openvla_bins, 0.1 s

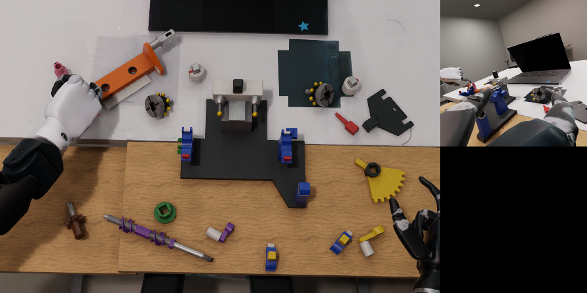R 306 79 1007, -57 -81 11, 76 -48 43, 65, tips 11 82 166, 13 162 178, -5 101 117, -19 108 113, -38 117 111. L -273 -90 1134, -42 -29 86, 81 -55 21, 64, tips 9 91 160, 10 174 161, 26 113 111, 34 109 111, 57 108 108. Camera 1117, 0 -35 -94

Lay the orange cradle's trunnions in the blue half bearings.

128 128 128 128 128 128 255 128 128 128 128 128 128 128 128 128 128 128 128 128 128 128 127 126 131 128 128 128 255 128 128 128 128 128 128 128 128 128 128 128 128 128 128 128
